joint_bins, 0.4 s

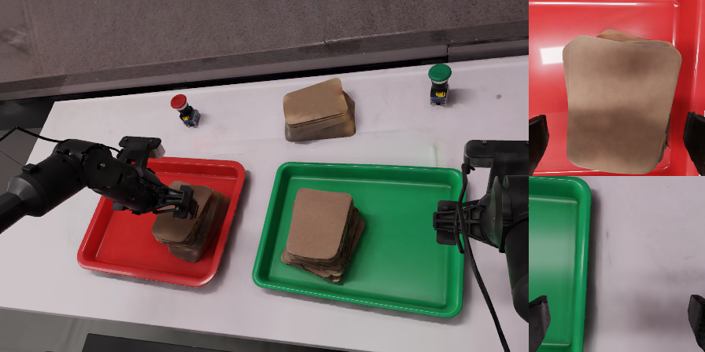R joints -3 71 -41 0 44 1, 257 -301 130, 35 -1 -93, -4 -100 0, 100. L joints -14 92 -56 -1 48 -7, 300 220 97, 16 -2 -99, -11 -99 0, 99. Camera 10 -212 716, 46 34 -82, 14 -94 -31

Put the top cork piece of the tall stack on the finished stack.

128 128 128 128 128 128 255 129 134 134 122 115 153 255
